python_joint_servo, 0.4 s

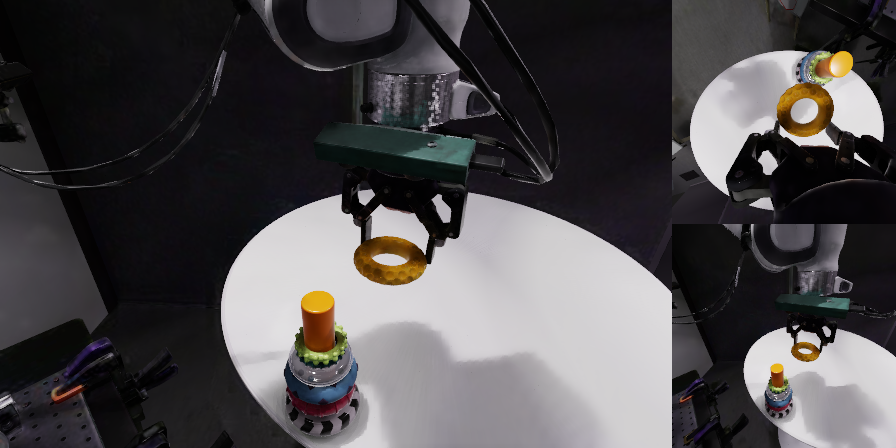R joints -8 8 -20 -117 6 126 -49, 514 -258 222, 1 2 -100, -33 94 2, 82. Camera 190 -491 481, 60 64 -49, 72 -69 -2
arm.servo_j([-0.134, 0.148, -0.354, -2.049, 0.101, 2.191, -0.861])
arm.gripper.move(0.082)

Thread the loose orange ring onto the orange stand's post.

arm.servo_j([-0.125, -0.053, -0.355, -2.268, -0.015, 2.227, -0.763])
arm.gripper.move(0.041)
